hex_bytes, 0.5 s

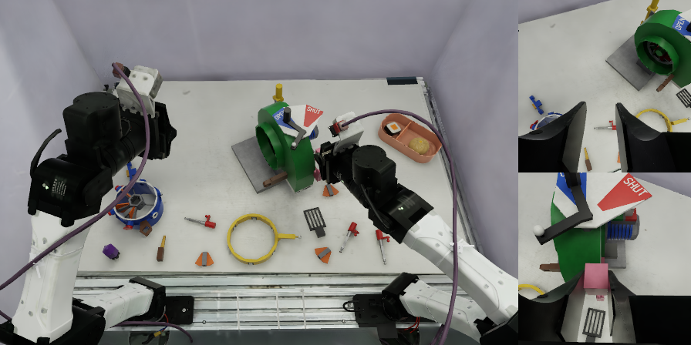R 130 701 462, -42 27 87, 90 -1 44, 21. L -197 555 428, 29 41 86, 95 0 -32, 31. Camera 971, -2 86 51, 100 2 0

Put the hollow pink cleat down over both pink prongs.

72881581D7FF7CF7F9FFF8008008008008008009DD
